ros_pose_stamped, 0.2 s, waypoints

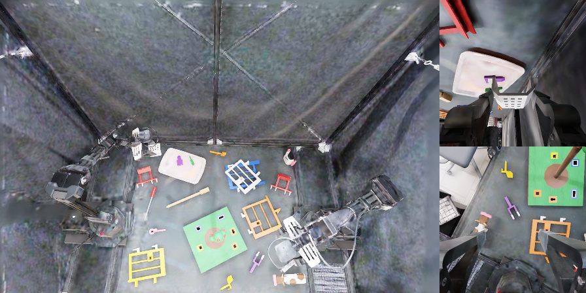R -122 -240 335, -19 34 -92, 89 46 -1, 65. L 344 301 102, 18 -61 -78, 98 21 6, 51. Camera -197 -1 1249, 44 -2 -90, 2 -100 3
right_pose: {position: {x: -0.1215, y: -0.2400, z: 0.3347}, orientation: {x: -0.510, y: -0.837, z: -0.098, w: 0.172}}
right_gripper: {position: 0.0648}
left_pose: {position: {x: 0.3445, y: 0.3012, z: 0.1021}, orientation: {x: 0.598, y: 0.728, z: -0.188, w: 0.277}}
left_gripper: {position: 0.0512}

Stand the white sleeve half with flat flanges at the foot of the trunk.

right_pose: {position: {x: -0.1215, y: -0.2400, z: 0.3347}, orientation: {x: -0.511, y: -0.837, z: -0.098, w: 0.172}}
left_pose: {position: {x: 0.3421, y: 0.2939, z: 0.1075}, orientation: {x: 0.609, y: 0.719, z: -0.190, w: 0.275}}
left_gripper: {position: 0.0111}
